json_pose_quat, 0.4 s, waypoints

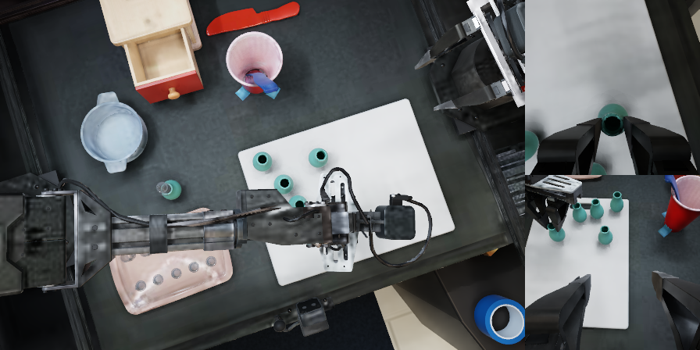R -15 -263 219, -5 76 -65, 100 7 1, 61. L -167 -105 73, -11 -33 -94, -96 30 0, 22. Camera -106 25 753, 8 -3 -100, -32 -95 0
{"right": {"position": [-0.015, -0.263, 0.219], "rotation": [0.304, -0.618, -0.666, -0.286], "gripper": 0.061}, "left": {"position": [-0.167, -0.105, 0.073], "rotation": [0.143, 0.584, -0.792, 0.104], "gripper": 0.022}}

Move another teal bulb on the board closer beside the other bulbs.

{"right": {"rotation": [0.305, -0.618, -0.666, -0.286]}, "left": {"position": [-0.112, -0.089, 0.089], "rotation": [0.152, 0.589, -0.786, 0.111], "gripper": 0.014}}
